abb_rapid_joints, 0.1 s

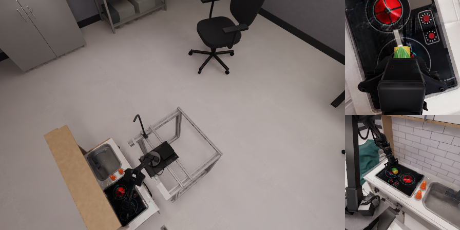R joints 31 35 11 -17 61 147, 292 129 27, -10 -35 -93, -96 27 0, 42. Camera 106 360 1350, -29 -40 -87, -80 59 0
MoveAbsJ [31.0,35.3,10.7,-17.2,60.5,147.2], vmax, fine, tool0;
g_MoveTo 41.9;

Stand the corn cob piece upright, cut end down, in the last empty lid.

MoveAbsJ [31.3,35.9,10.9,-18.5,59.8,148.8], vmax, fine, tool0;
g_MoveTo 42.7;
